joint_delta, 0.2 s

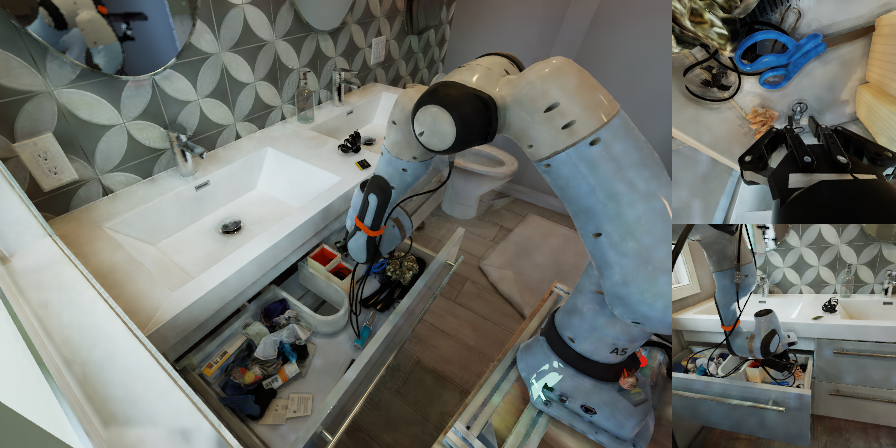R joints 8 52 -8 -119 4 189 15, 605 -29 -247, 30 -11 -95, 24 97 -3, 30. Camera 59 527 524, 57 -51 -64, -67 -75 0

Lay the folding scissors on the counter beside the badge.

R500500500500500500500497
